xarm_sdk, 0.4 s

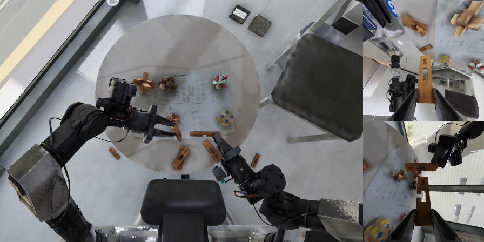R 335 -93 626, 82 50 -29, 26 13 96, 25. L 356 36 634, -17 -90 -41, 96 -6 -27, 24. Camera 302 0 1161, 15 2 -99, 0 -100 -2
right.set_servo_cartesian([334.8, -93.5, 625.6, 106.8, -1.1, 120.9])
right.set_gripper_position(221)
left.set_servo_cartesian([356.1, 35.9, 633.8, -146.6, 60.6, 116.2])
left.set_gripper_position(220)

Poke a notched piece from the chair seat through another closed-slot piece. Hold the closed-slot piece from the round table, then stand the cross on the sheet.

right.set_servo_cartesian([335.1, -78.8, 624.1, 106.9, -0.1, 121.9])
right.set_gripper_position(0)
left.set_servo_cartesian([356.0, 35.2, 637.6, -146.6, 61.2, 116.2])
left.set_gripper_position(0)
